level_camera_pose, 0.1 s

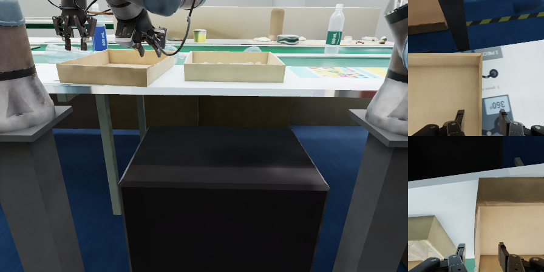R -156 126 873, 13 69 71, -98 0 18, 47. L -410 128 965, -3 97 -23, -98 1 18, 49. Camera 217, 0 41 91, 100 -1 0
R461532468513569571402500518047 L398532491497597477402501518049

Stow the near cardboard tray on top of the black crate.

R461537468513568572402500518040 L398537491497597476402501518040
